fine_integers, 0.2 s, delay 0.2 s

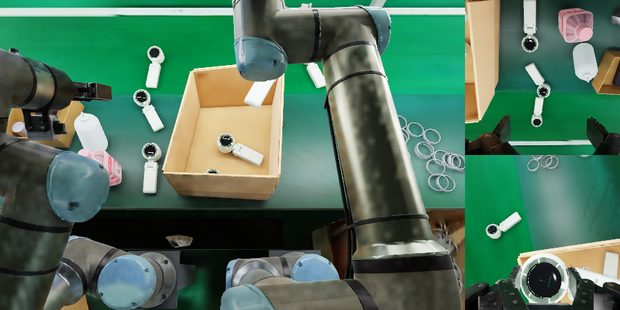R 511 -139 374, 25 -28 -93, -92 23 -32, 58. L 376 290 407, 48 2 -88, -1 100 2, 87. Camera 27 -27 920, 38 0 -93, 0 -100 0
51072,-13862,37409,-18373,24412,-5908,5798,37608,28976,40749,-114,26440,320,8726

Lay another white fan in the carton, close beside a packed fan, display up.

52212,-11189,29521,-14582,27714,-4890,1750,37609,28977,40752,-114,26439,320,8730
